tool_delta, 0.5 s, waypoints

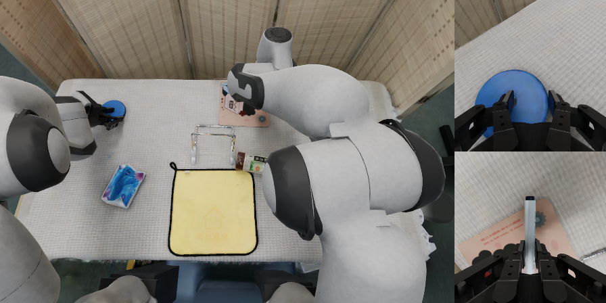R 122 790 500, -2 100 1, -50 0 -86, 13. L -437 838 482, 37 76 53, 76 8 -64, 45. Camera 863, 0 93 36, 100 0 0

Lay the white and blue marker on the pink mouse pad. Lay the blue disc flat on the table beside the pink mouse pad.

R440492520500503526488 L505503493499500499460
